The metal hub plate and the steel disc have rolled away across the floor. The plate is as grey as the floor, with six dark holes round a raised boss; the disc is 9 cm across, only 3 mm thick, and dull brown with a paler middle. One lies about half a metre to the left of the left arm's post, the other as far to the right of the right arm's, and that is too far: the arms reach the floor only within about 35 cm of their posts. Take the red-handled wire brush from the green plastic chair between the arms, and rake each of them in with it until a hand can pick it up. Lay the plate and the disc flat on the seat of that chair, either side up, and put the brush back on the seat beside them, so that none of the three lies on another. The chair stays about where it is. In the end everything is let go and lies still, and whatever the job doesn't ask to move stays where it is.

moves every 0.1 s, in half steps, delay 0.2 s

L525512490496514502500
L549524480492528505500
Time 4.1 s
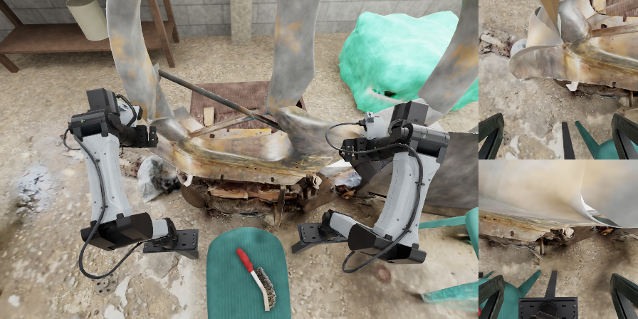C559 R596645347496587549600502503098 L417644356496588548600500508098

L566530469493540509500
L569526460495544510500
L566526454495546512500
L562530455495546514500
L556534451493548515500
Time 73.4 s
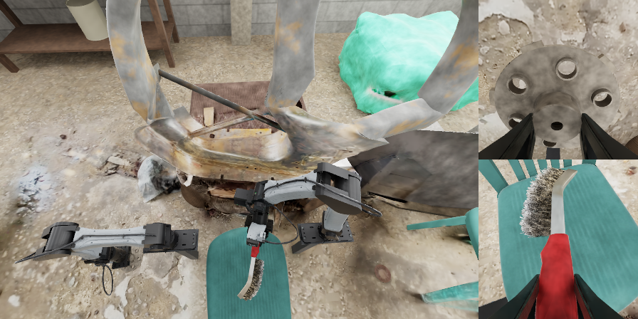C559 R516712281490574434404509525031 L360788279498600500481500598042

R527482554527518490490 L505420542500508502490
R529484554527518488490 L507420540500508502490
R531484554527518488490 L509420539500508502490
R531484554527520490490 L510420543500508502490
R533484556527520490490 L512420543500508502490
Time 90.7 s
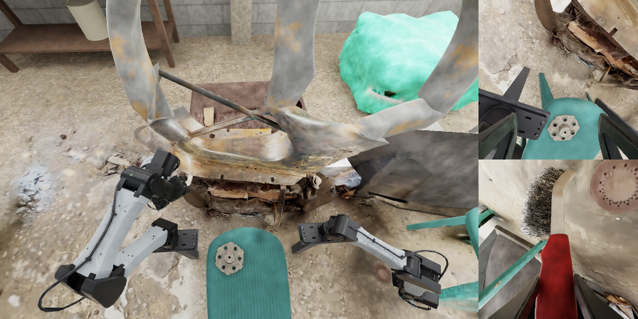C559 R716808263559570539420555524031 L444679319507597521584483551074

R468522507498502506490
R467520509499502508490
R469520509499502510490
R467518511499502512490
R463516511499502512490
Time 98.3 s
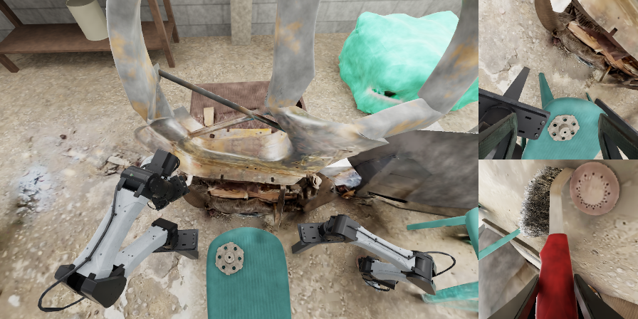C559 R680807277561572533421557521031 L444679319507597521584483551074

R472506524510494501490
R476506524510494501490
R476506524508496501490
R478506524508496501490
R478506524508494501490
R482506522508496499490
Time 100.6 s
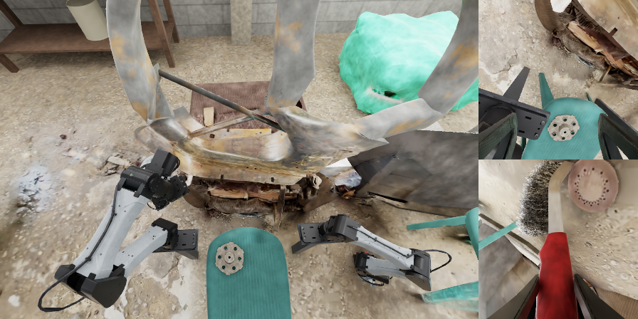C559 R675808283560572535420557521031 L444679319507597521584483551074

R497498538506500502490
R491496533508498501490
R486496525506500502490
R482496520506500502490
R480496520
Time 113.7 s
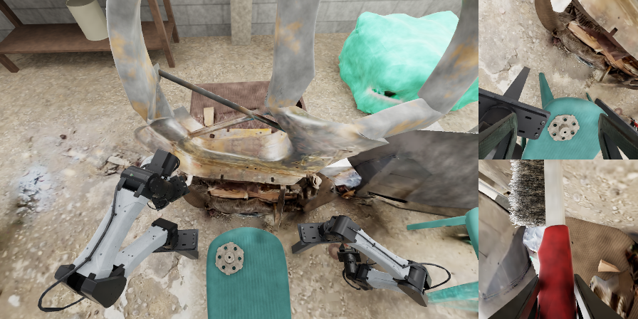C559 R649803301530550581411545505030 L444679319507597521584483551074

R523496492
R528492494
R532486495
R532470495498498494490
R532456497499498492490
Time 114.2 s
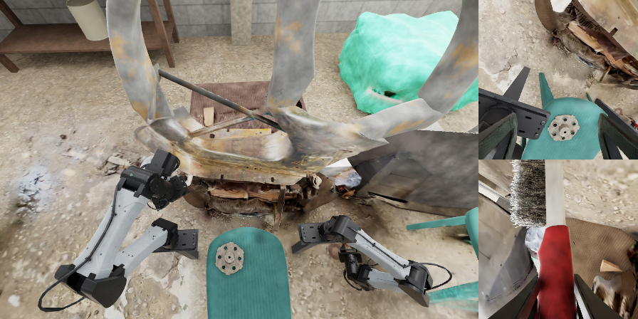C559 R650803300530551580410543506030 L444679319507597521584483551074

R528426504503498490490
R527396514511498483490
R538388523502488480490
R552394528492476477490
R557400535484468475490
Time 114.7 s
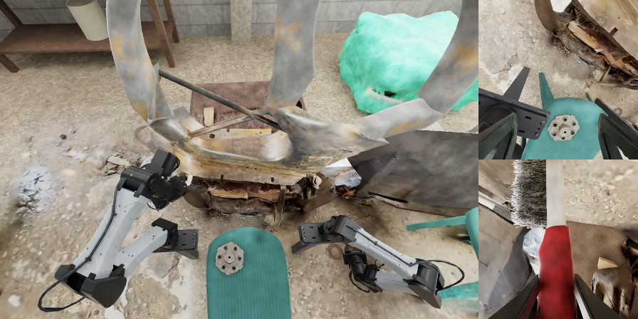C559 R650796297525560576407537501030 L444679319507597521584483551074

R555404540482466473490
R544404545480466476490
R534404549480466476490
R529404554478468476490
R527404556478468474490
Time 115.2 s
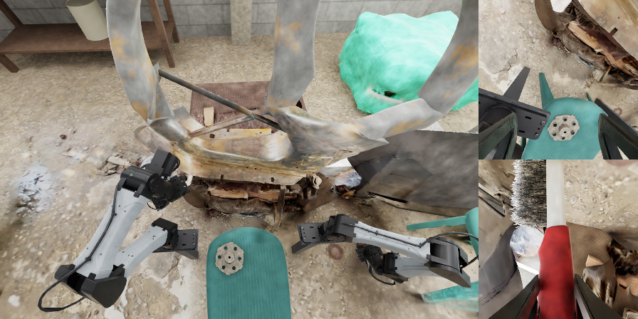C559 R656779299513575565411538474030 L444679319507597521584483551074

R521402558478468472490
R513404561480468472490
R505406562479468470490
R501406562479468468490
R493406563479470466490
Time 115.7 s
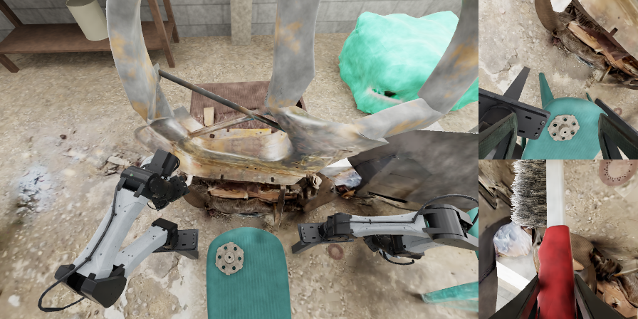C559 R657762305511589545422536448030 L444679319507597521584483551074

R487406565481470463490
R477402566481472463490
R470398569481472463490
R463400567485474467490
R457408564490476475490
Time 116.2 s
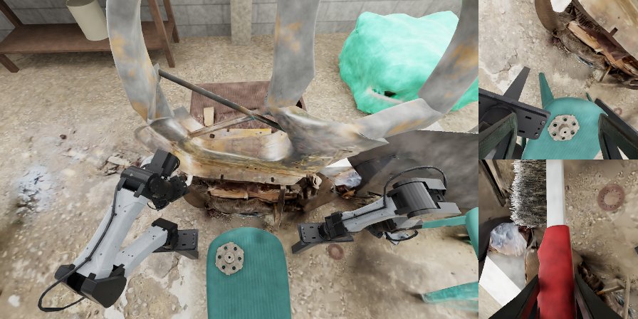C559 R653741313528593523442536427030 L444679319507597521584483551074

R453412558495478484490
R449410558497480492490
R444402555500482504490
R448390554503482510490
R467388557509484507490
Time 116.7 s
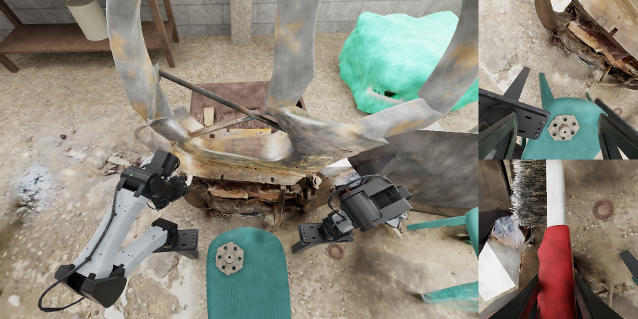C559 R639724318531595512451526417030 L444679319507597521584483551074

R469398557513484507490
R458416552513480511490
R450424550513478513490
R444426553515474511490
R440428553515472511490
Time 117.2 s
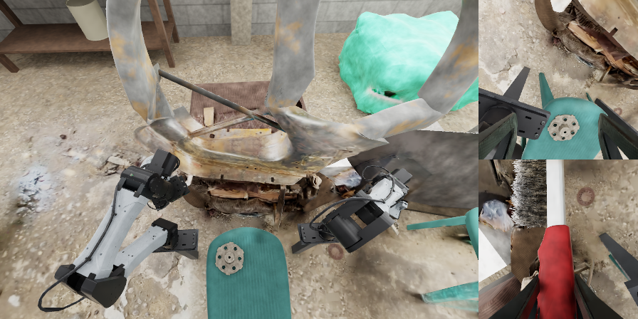C559 R630709319523597507452517414030 L444679319507597521584483551074

R434432550515468513490
R430436548513466513490
R424440546513462513490
R417444545513460515490
R413448537511456515490
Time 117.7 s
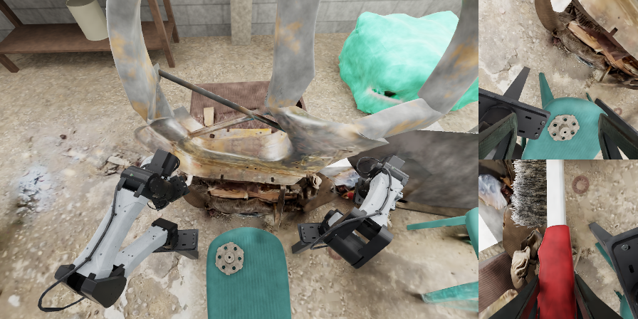C559 R617698322516598507463512408030 L444679319507597521584483551074

R410452533511454515490
R406456530511450517490
R404460526509448517490
R403464520507446517490
R403468514508444519490
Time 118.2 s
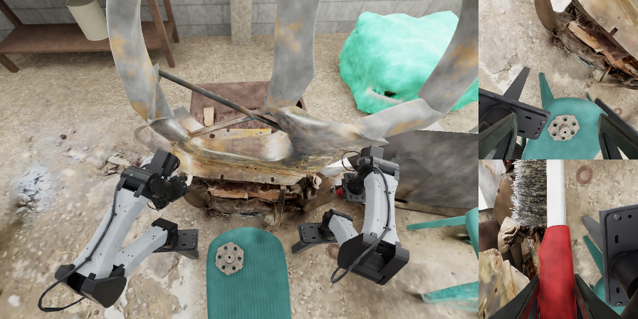C559 R603691324511599508489509401030 L444679319507597521584483551074

R404472508506444520490
R404474504504444520490
R405478498504444520490
R405482492502446520490
R408484483500446520490
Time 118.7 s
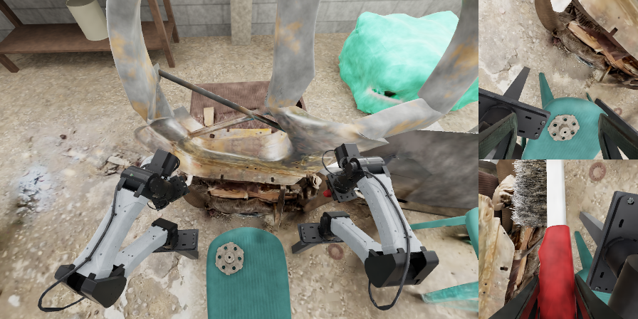C559 R587688324506599511528509404030 L444679319507597521584483551074

R410486477498446520490
R412488473497444518490
R413490471495444518490
R415492467495444516490
R417494465495444516490
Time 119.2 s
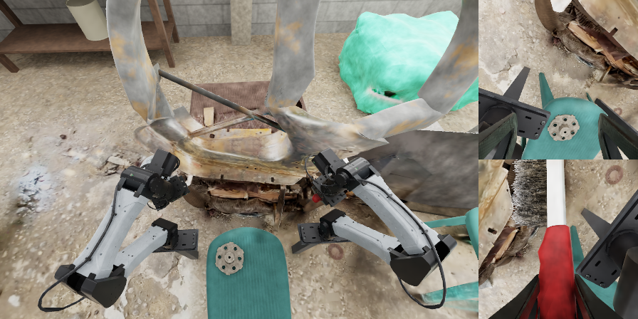C559 R576688322501599513556510418030 L444679319507597521584483551074

R416498461495442514490
R420504458493444513490
R422508452493442511490
R425514448493442507490
R431518441492442505490
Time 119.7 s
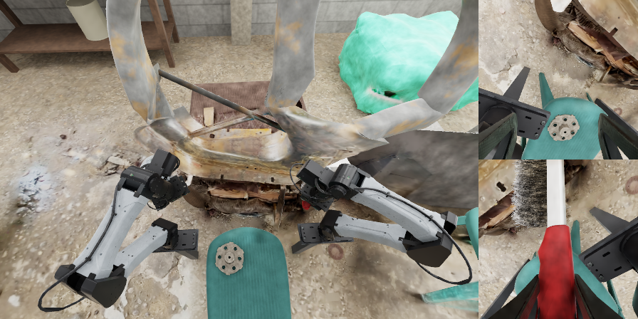C559 R563688318492598516580516442030 L444679319507597521584483551074

R435522437492442503490
R436524433492440505490
R438526431492440503490
R442526427494440502490
R444528424496438502490
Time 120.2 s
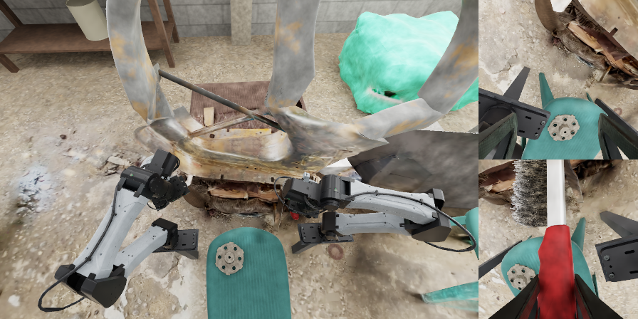C559 R549691311484597517594521472030 L444679319507597521584483551074

R447532422498436502490
R451532420498434502490
R457534419500438500490
R466532425500442498490
R474528432498450496490
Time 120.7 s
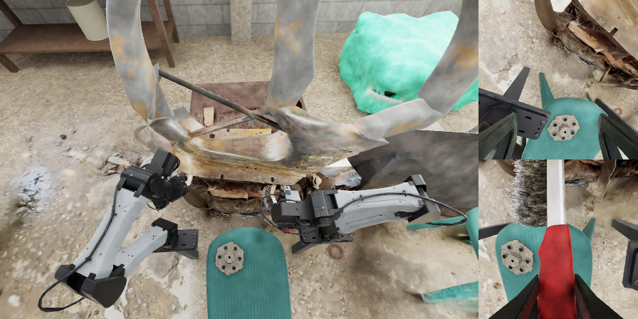C559 R537696301474595515597525505030 L444679319507597521584483551074

R486520449496460496490
R490518453496464496490
R490518451496464496490
R488518449494464497490
R492518452494466497490
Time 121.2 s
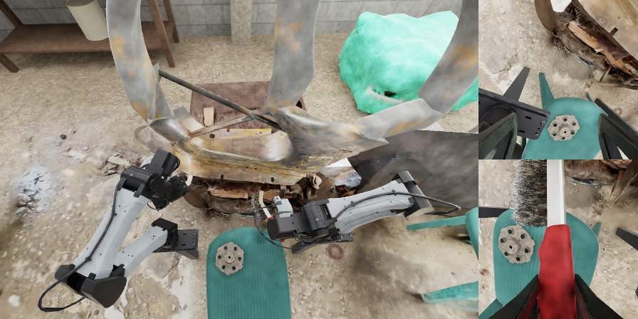C559 R532700294470594515594526523030 L444679319507597521584483551074

R494516454494468497490
R494516454494468495490
R494516452494468495490
R494516454494470495490
R499514458494474495490
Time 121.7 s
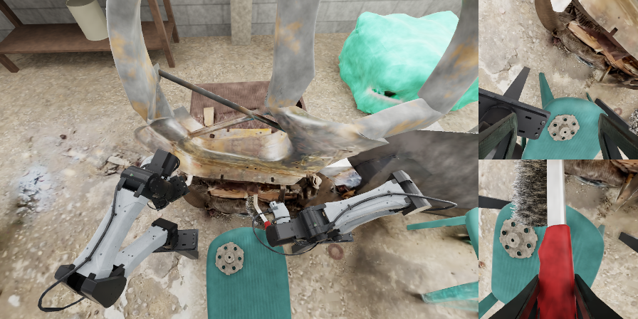C559 R529702291467594514591527532030 L444679319507597521584483551074

R501512464494476495490
R501510466492478495490
R501508466492478495490
R501508466492478495490
R501508466492478495490
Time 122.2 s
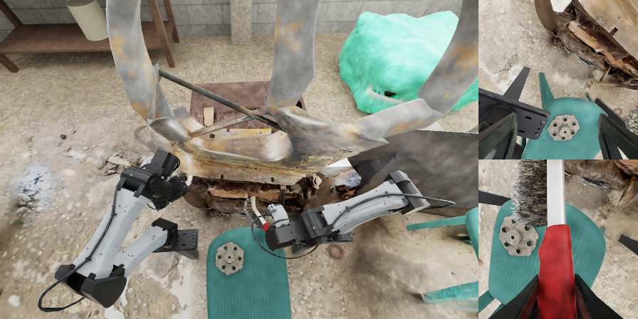C559 R529702290467593514590527535030 L444679319507597521584483551074

R502508470489482493490
R504506476490488495490
R503502482492492497490
R501500488494496498490
R499498492
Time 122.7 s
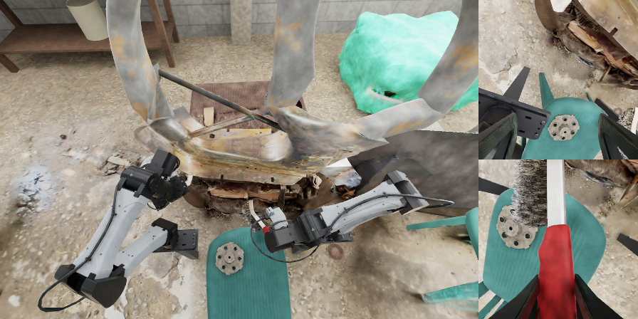C559 R529703287468594510587525541030 L444679319507597521584483551074

R498498496
hold
hold
R498496500
R498496500
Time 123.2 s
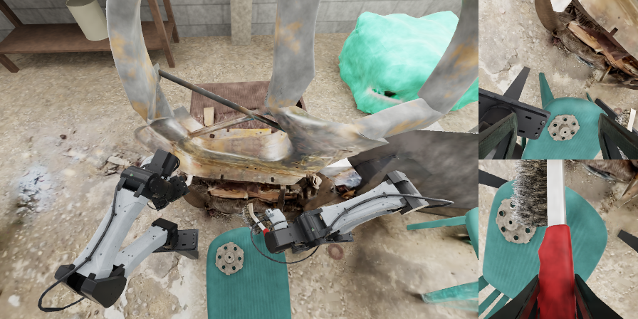C559 R529704285469595507587526542030 L444679319507597521584483551074

R498496502
R496496502
R496496502
R498496502
R498496502
R496496502
R498496502
R498496500
R498496500
R482508481504488506490
R471520462507476509490
R468534448511466509490
R478544448517460507490
R488552451520458504490
R496558452522456504490
R504562453522456504490
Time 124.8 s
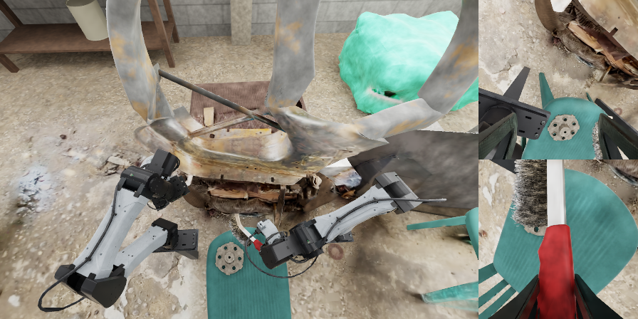C559 R519706273457590501574534559030 L444679319507597521584483551074

R506562453525454506490
R512562455525454506490
R516562457525454508490
R521564458525456508490
R523564458525456508490
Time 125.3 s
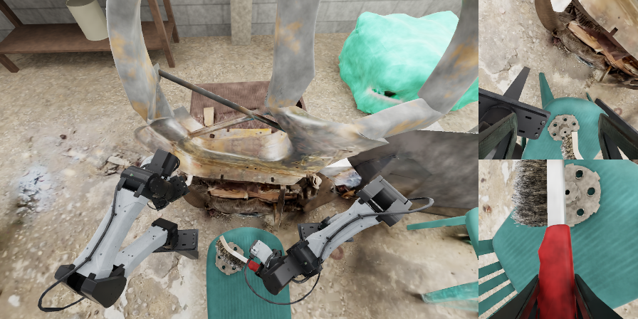C559 R516714260450586496553535578030 L444679319507597521584483551074

R527566460525456508490
R529566463525458510490
R535570467525460510490
R538574473525460510490
R541578483525464508490
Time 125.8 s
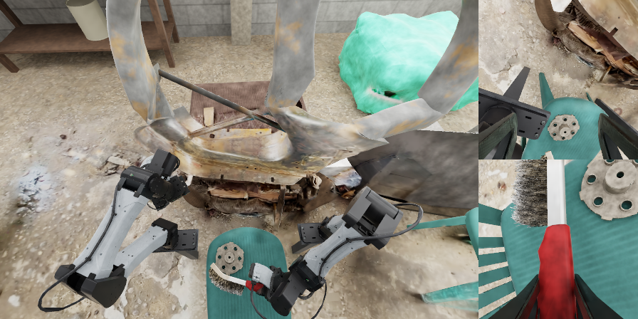C559 R516723244443581486523532592030 L444679319507597521584483551074

R540580493523470508490
R535564507520478504490
R530558520518486501490
R522552524514492499490
R522554524512494499490
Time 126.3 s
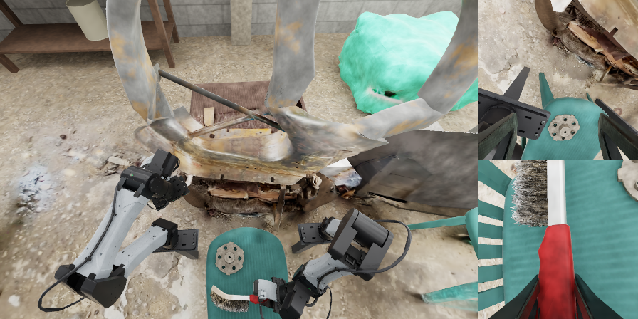C559 R519734237440578480505528596030 L444679319507597521584483551074

R524552526512496497490
R524540526512496497490
R522534524512496497490
R520530522510496499490
R520534522510496499490
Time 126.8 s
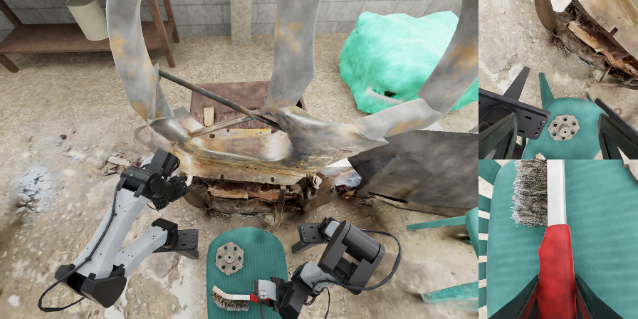C559 R520740238440578481503526596030 L444679319507597521584483551074

R520532522510496497490
R520532524510496497490
R520528522510498497490
R520524522510498497490
R520520522510498497490
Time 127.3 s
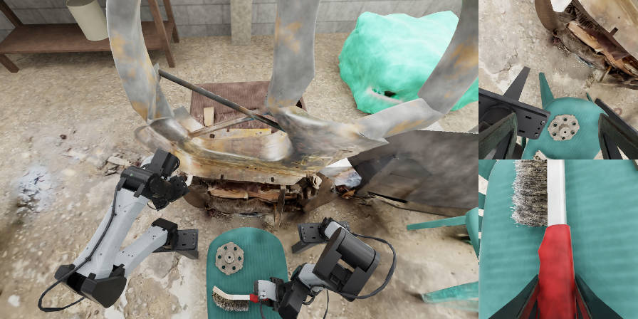C559 R520744238440577481503526596030 L444679319507597521584483551074

R518514519508498497490
R518514519508498497490
R518512519506498498490
R516512519506498498490
R515512517506498498490
R511508511
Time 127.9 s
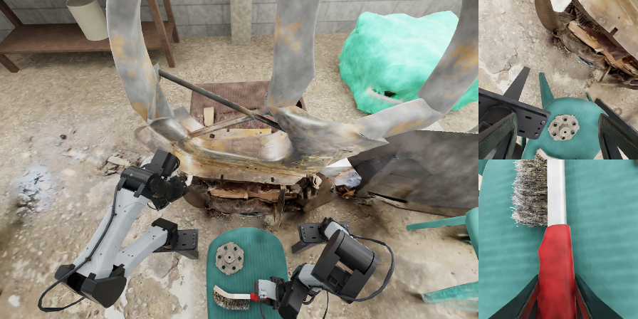C559 R521745239441578482503525597030 L444679319507597521584483551074

R504504506
hold
hold
hold
hold
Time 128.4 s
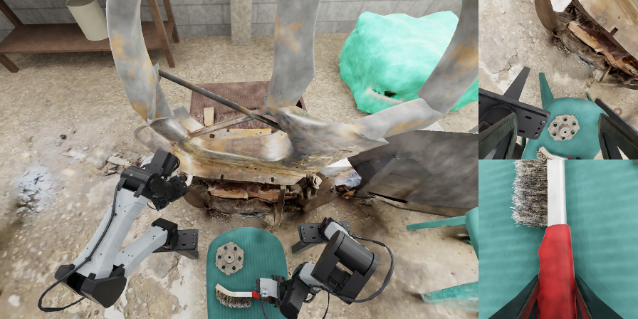C559 R522746240441579483502523597030 L444679319507597521584483551074

R500502502502500494490
R500502502501500486490
R500500498499500488520
R497496490495500490520
R499498492495500492517
R500500500498500494500
